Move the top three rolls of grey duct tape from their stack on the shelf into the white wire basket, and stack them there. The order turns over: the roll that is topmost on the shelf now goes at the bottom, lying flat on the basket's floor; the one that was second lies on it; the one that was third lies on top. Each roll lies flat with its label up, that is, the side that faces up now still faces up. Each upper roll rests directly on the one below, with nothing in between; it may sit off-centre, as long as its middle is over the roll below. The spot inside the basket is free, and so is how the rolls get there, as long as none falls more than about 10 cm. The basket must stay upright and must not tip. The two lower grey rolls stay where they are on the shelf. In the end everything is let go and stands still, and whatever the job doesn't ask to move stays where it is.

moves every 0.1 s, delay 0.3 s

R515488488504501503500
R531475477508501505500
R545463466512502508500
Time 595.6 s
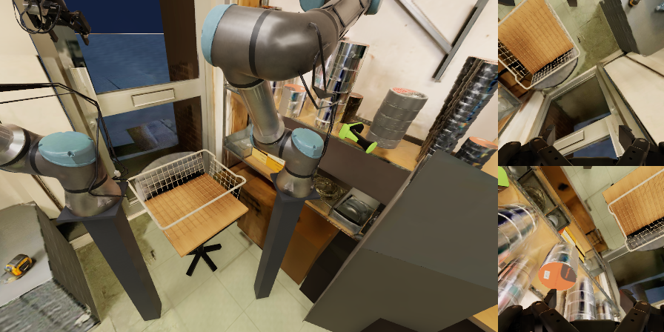C538 R555540504490588547402500480088 L346542459489589544402498480088

R554454459515502510500
R558449456517503512500
R560447455518503513500
R545457467515503510500
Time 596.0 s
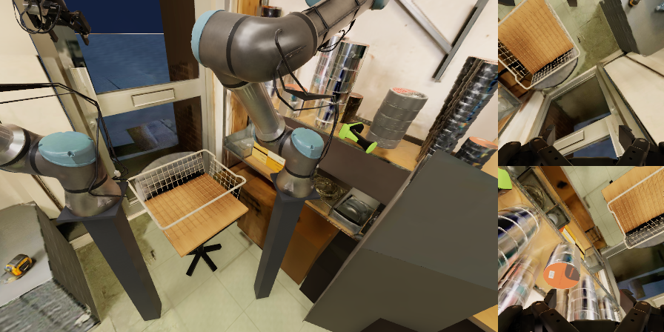C538 R561536499487585550402497480088 L346542459489589544402498480088

R531468478512503506500
R519479488508502504500
R510488494505501502500
R505494498
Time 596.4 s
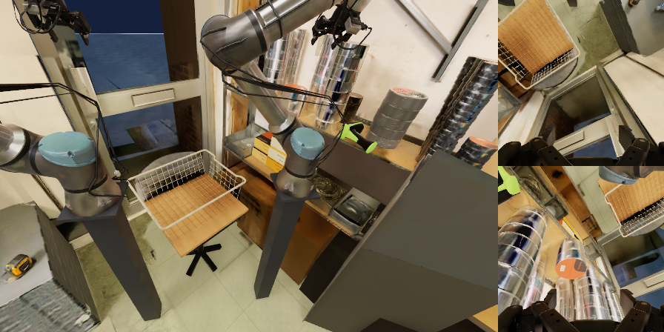C538 R574525489480578560402489481088 L346542459489589544402498480088

R503497499
R502498500
hold
hold
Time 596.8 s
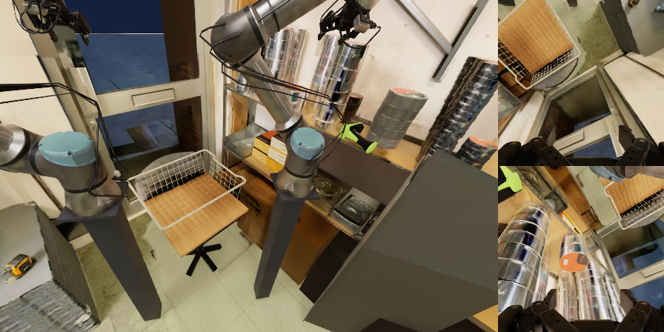C538 R577522487479574564403488481088 L346542459489589544402498480088

hold
R501501499499501500500
R506503498498502500500
R513505496496503500500
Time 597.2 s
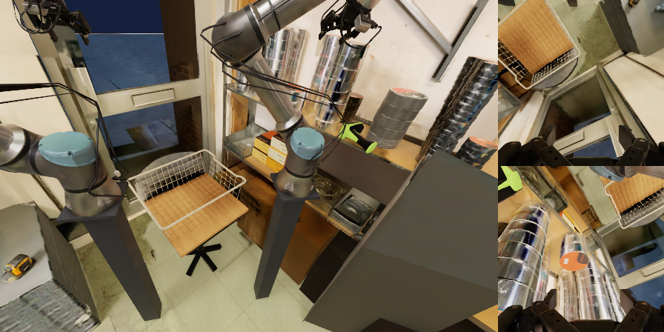C538 R578521486478573565403488481088 L346542459489589544402498480088

R523509494493505501500
R534513491490508501500
R544516489488511501500
R555519487486515501500
R564521486485518501500
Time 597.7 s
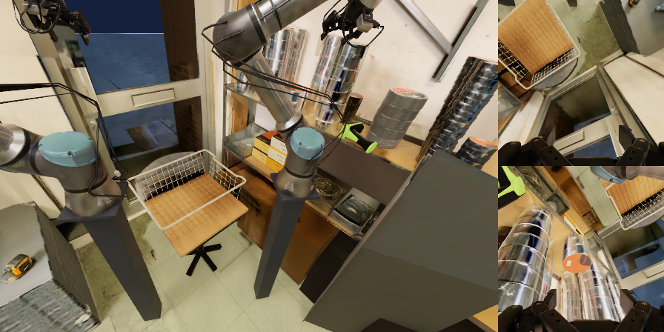C538 R581522486480575563402487484088 L346542459489589544402498480088

R574523485484521500500
R582524486483524499500
R589525486484527498500
R594524488484531497500
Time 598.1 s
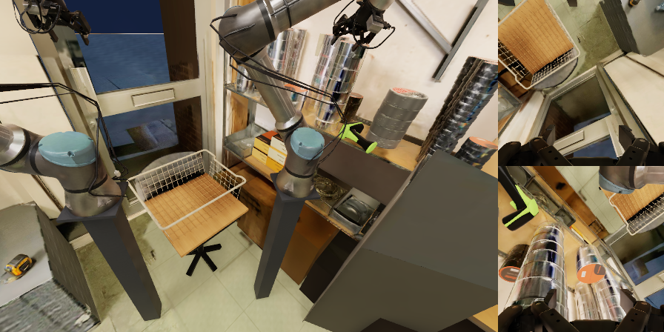C538 R593526483486581556401486497088 L346542459489589544402498480088

R599524489486533495500
R602522491488536494500
R603520494490538492500
R603518496493539490500
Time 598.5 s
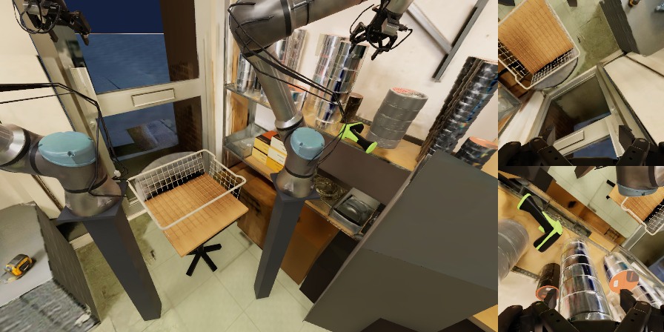C538 R614531479498589546403488520088 L346542459489589544402498480088

R601516499495540489500
R598513501498540488500
R593511503501540487500
R587508505504539487500
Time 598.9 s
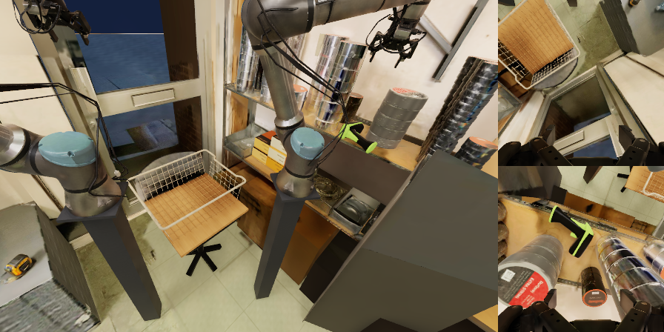C538 R636536478514592537411495545088 L346542459489589544402498480088

R581506506507537486500
R573505507508535486500
R565503508509532487500
R557502508510529488500
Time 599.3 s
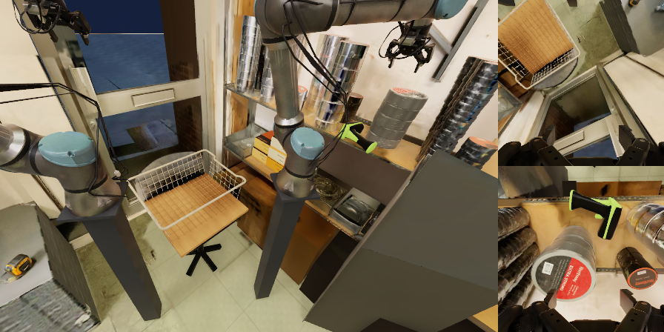C538 R662539478536590526434505575088 L346542459489589544402498480088

R548501507510525489500
R539501506509521490500
R530500505508517492500
R520500504506512494500
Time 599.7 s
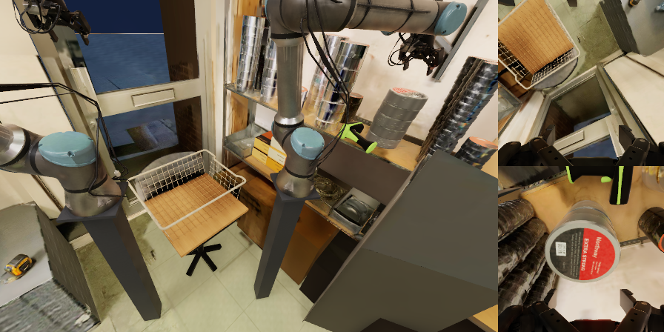C538 R678539480552583520457505590088 L346542459489589544402498480088

R512501503504508496500
R506501502503505498500
R503501501
hold
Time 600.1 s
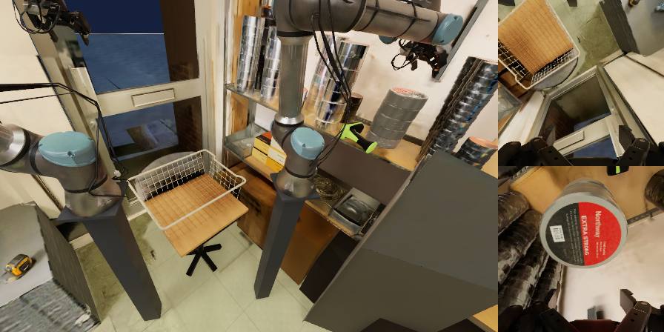C538 R687539481561578517472501596088 L346542459489589544402498480088

hold
hold
hold
hold
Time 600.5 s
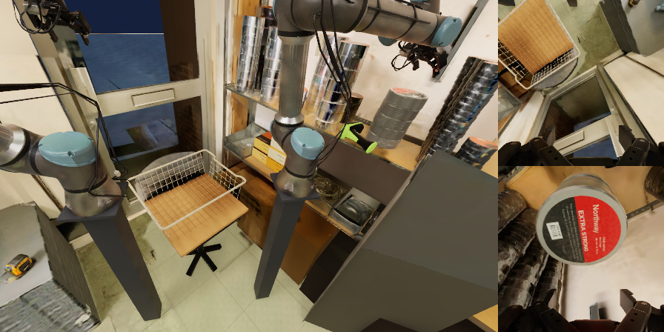C538 R688539481562577516475500597088 L346542459489589544402498480088

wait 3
R503504501
R507509501
R510514501
R513518501
R515519501
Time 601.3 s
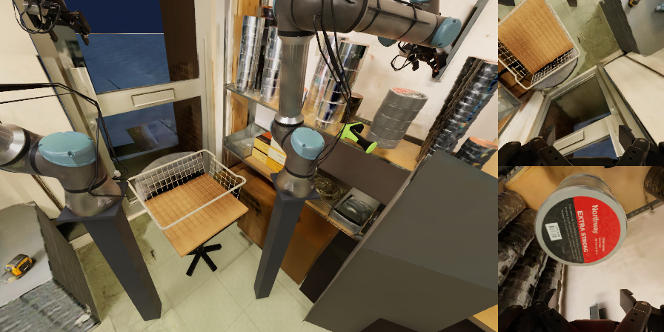C538 R688540481562577516475500597088 L346542459489589544402498480088

R515520500499499500500
R516520500
R516520500
R516520500
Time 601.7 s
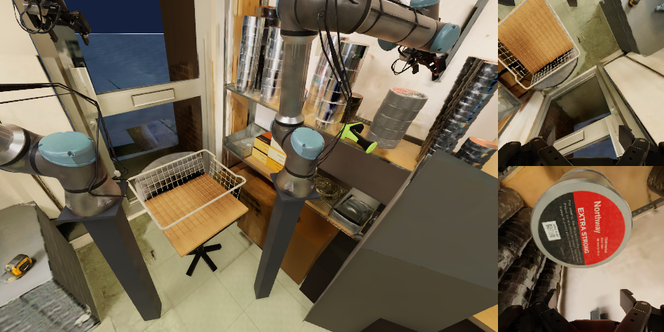C538 R691544482562577516475500597088 L346542459489589544402498480088

R516521500
R516521501
R516521501
R514521501
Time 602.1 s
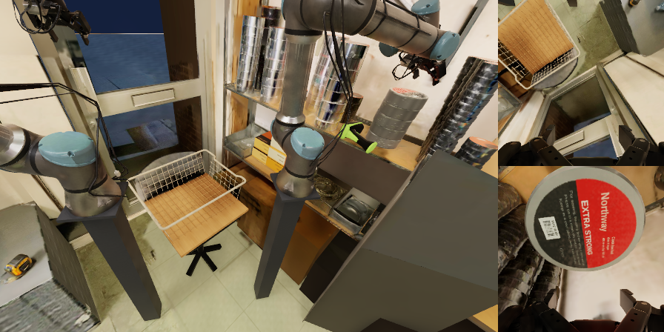C538 R694548482562577516474500597088 L346542459489589544402498480088

R512522501
R510523501
R508522501
R505521500
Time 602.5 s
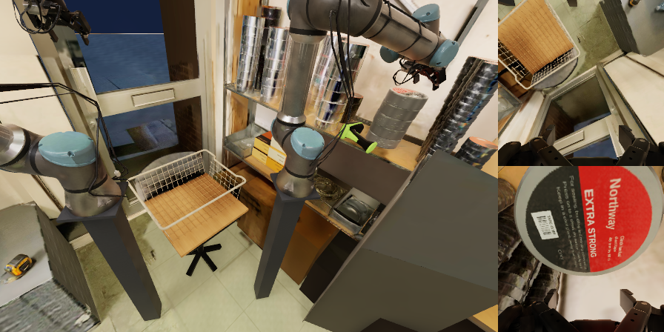C538 R697552482562577516474501597088 L346542459489589544402498480088

R503520500
R496515498
R489510496
R483506495
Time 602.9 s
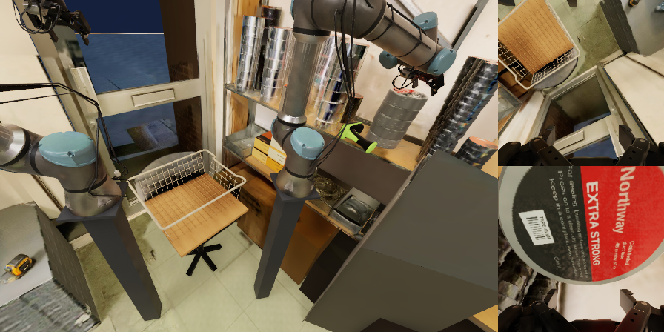C538 R699558483562577516474501597088 L346542459489589544402498480088

R479502494
R478500493
R476501493
R476501493
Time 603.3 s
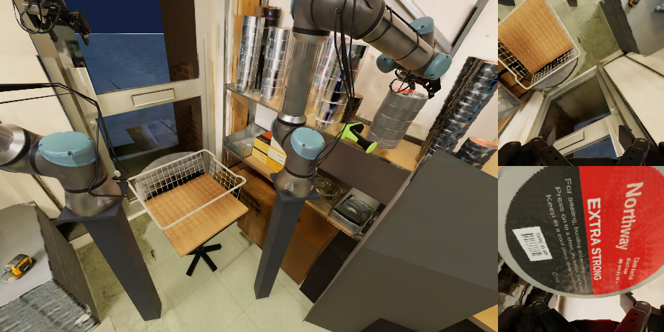C538 R698561482562577516474501597088 L346542459489589544402498480088

R476501494
R478501494
R480500495
R482491495
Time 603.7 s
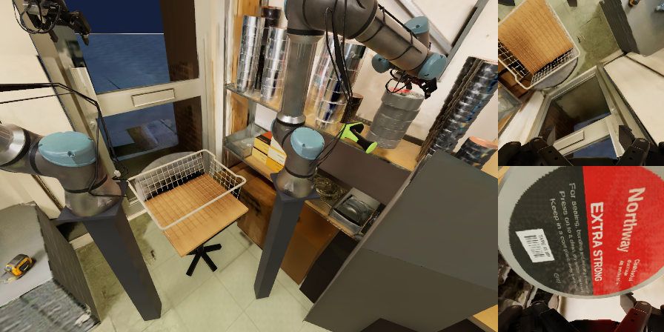C538 R692561480562577516474501597088 L346542459489589544402498480088

R484482496
R481476495505506500500
R478472495511512500500
R476469494516517499500
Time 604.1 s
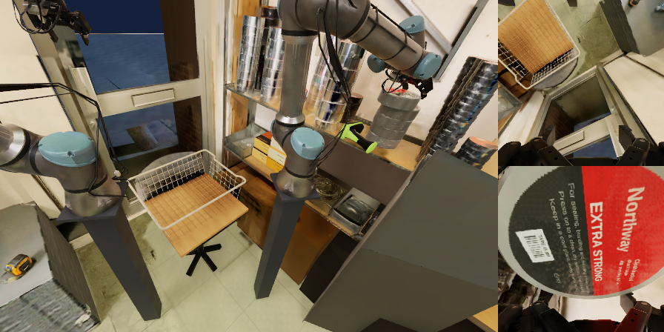C538 R687561479562577516474501597088 L346542459489589544402498480088

R473469493519520499500
R472473493521521498500
R472475493521521498500
R472478493522521497500
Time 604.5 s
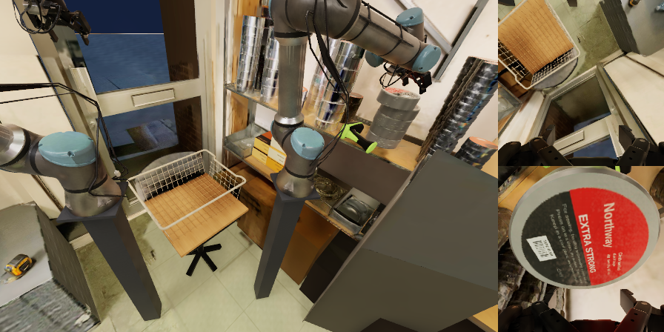C538 R682555478563576517482494598088 L346542459489589544402498480088

R473479493522521496500
R473480493522520496500
R473480493523520496500
R473480493523519496500
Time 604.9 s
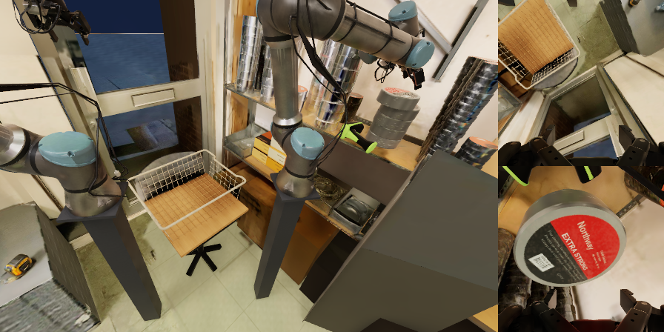C538 R676549476567572518499477597088 L346542459489589544402498480088

R473480493524518496500
R473480493524518496500
R473481493524517496500
R473481493525517496500
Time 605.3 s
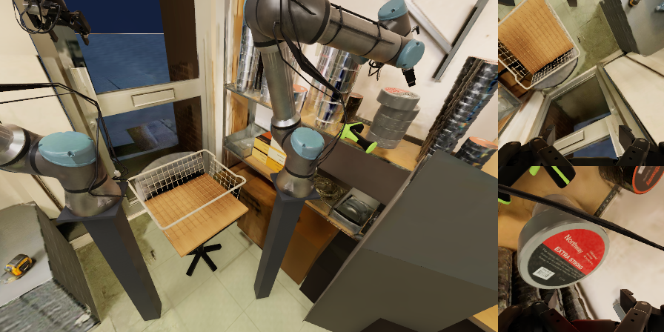C538 R669544475573566519513459590088 L346542459489589544402498480088

R473481492525517497500
R473481492525516497500
R473480493525516497500
R477490494523514497500
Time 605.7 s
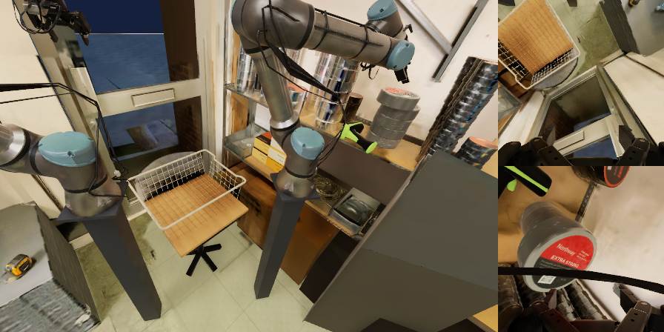C538 R663540473578559521524441577088 L346542459489589544402498480088

R480500495520512498500
R485506496516509498500
R487512496514508499500
R488516497513507499500
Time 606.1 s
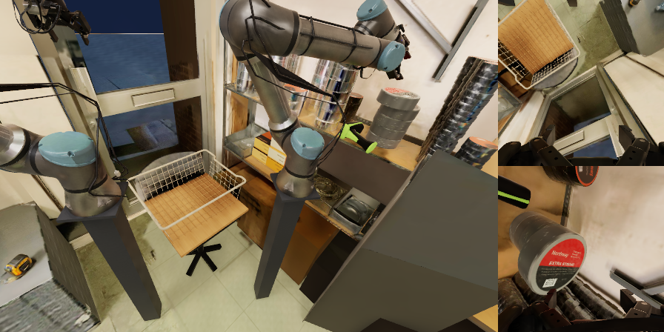C538 R657536471582553522532427560088 L346542459489589544402498480088

R490515497511506499500
R492518498511506499500
R494519498510505499500
R496521499510505499500
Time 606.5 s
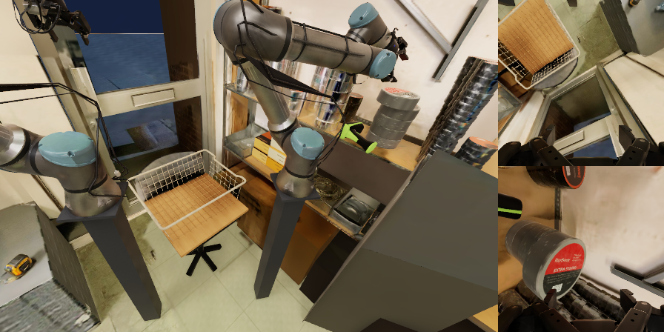C538 R653538470584550522535420548088 L346542459489589544402498480088

R496522499510505499500
R497522499510505498500
R497523499510504499500
R498523499509504499500
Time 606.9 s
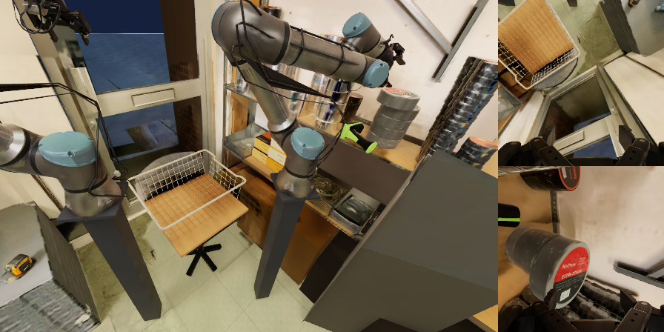C538 R652542470585548523536416541088 L346542459489589544402498480088

R498522499509504499500
R499521499508504499500
R499519499508504499500
R499518499507503499500
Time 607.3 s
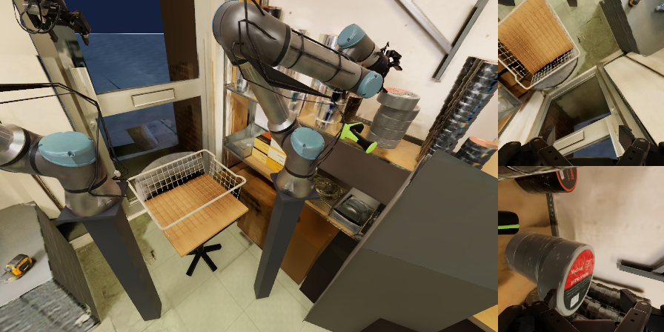C538 R651548470586545523536413532088 L346542459489589544402498480088

R499515500506503499500
R499513500505502499500
R499512500505502499500
R499511500505502499500
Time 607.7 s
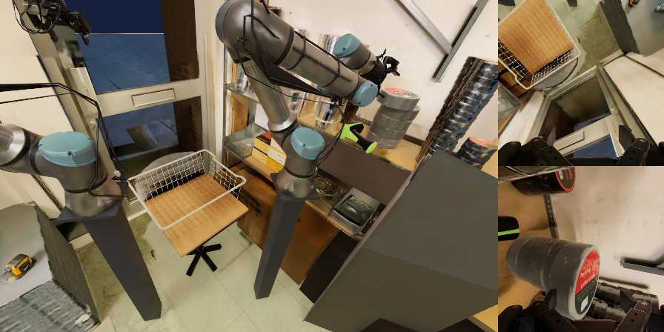C538 R650553469588542523537410524088 L346542459489589544402498480088

R499510500504502500500
R499509500504502500500
R499509500504501500500
R499508500503501500500
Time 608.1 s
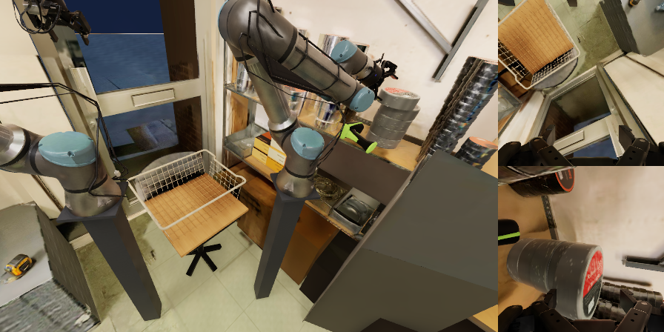C538 R650556469588541524536409520088 L346542459489589544402498480088

R499507500503501500500
R500507499503501500500
R500506499
R500505499
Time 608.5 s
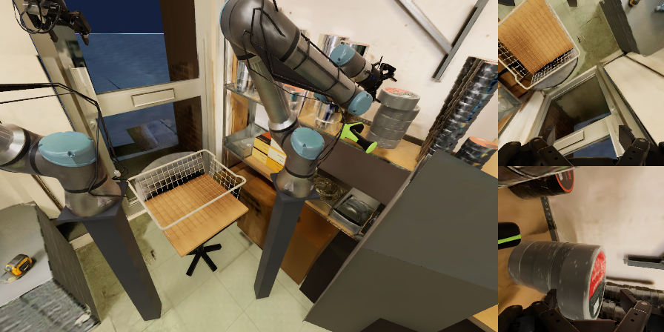C538 R650558470589540524536408517088 L346542459489589544402498480088

R500505499502501500500
R500504500
R500504500502501499500
R500504500
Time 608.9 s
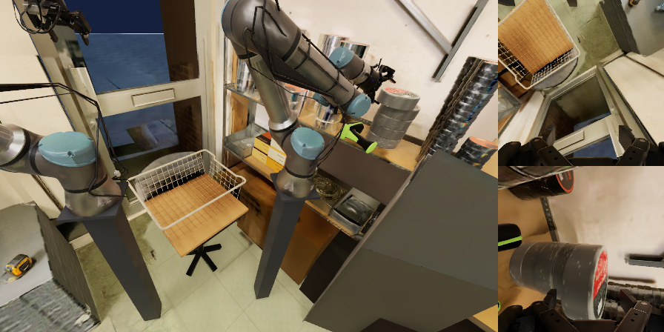C538 R650559469589539524536408515088 L346542459489589544402498480088

R500504500502501499500
R500505500
R500505500502501500500
R500505500
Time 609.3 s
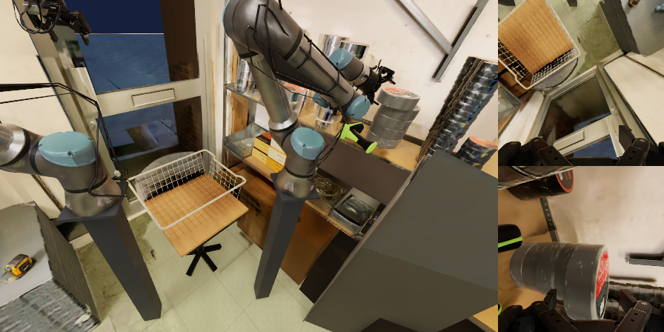C538 R649560469589539524536408513088 L346542459489589544402498480088

R500504500502501500500
R500503500
R500502500
hold
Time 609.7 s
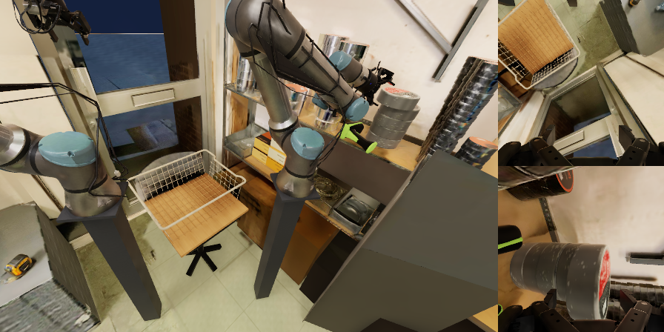C538 R649562469589538524536407512088 L346542459489589544402498480088

hold
hold
hold
hold
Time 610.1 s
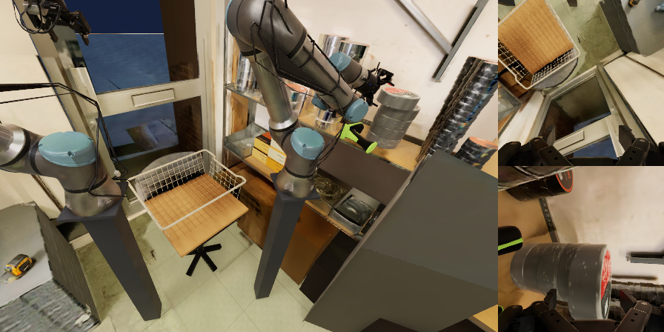C538 R649562469590537524536407511088 L346542459489589544402498480088

R506502501
R511504502
R517506503
R521506504
R523506504501500500500
R523506504
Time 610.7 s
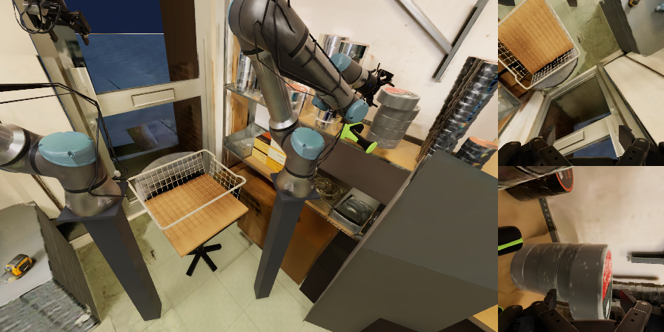C538 R650563470590538524536407510088 L346542459489589544402498480088

R524506504
R521505504
R518504504
R515504503
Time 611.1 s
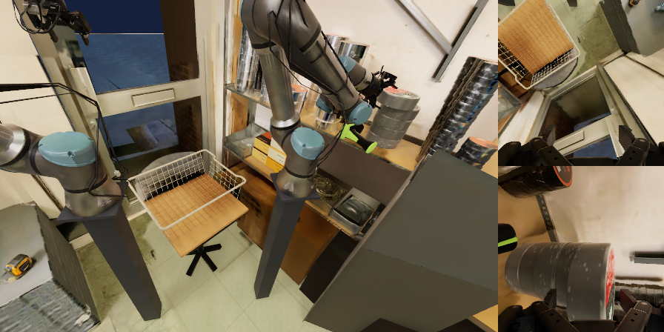C538 R655565471589538524536407510088 L346542459489589544402498480088

R512494502500501500460
R509485502500501500460
R507476501500501500460
R505470501
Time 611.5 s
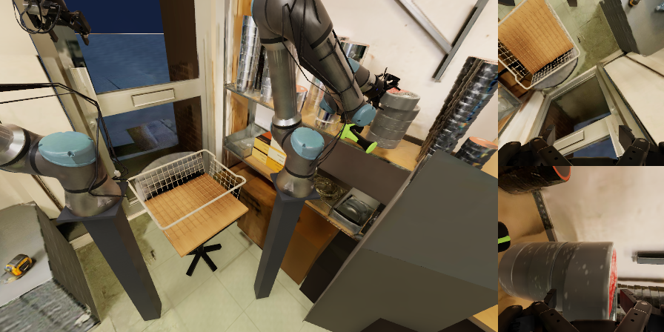C538 R659566471589538524537407510088 L346542459489589544402498480088

R504465501500500500460
R503464501500500500460
R501464501500500500460
R499465500500500499460
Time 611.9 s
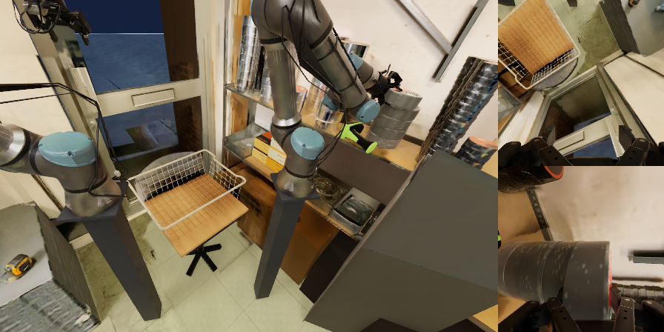C538 R661563472589538523537408509063 L346542459489589544402498480088

R497465499500500499460
R495466499500500499460
R476460497500502499460
R458456497499503500460
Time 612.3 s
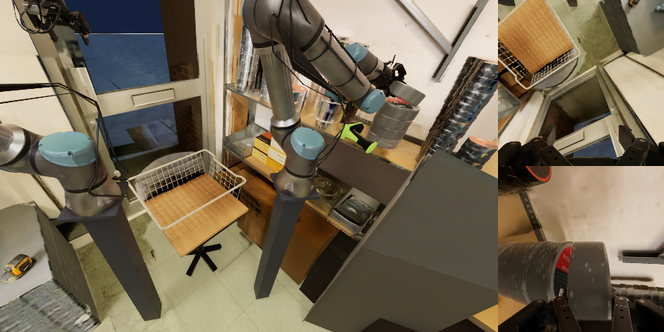C538 R662554472589538523537408509052 L346542459489589544402498480088

R441451496498505500490
R430448495498507500490
R443459495498506500490
R440458494498506500490
